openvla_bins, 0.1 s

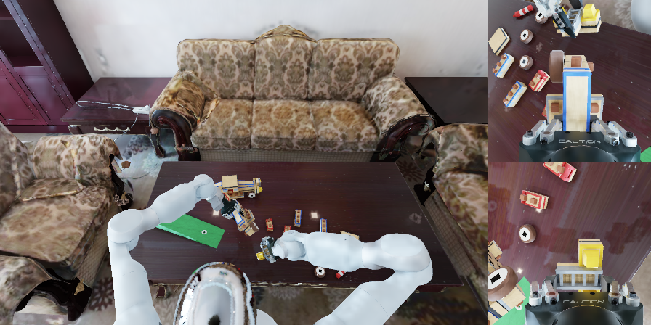R 94 413 1158, -29 40 87, 34 89 -29, 63. L -14 278 1235, 55 60 58, -75 66 4, 31. Camera 1262, -3 -70 -71

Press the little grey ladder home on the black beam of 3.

116 115 119 147 123 117 57 128 128 128 128 128 128 0
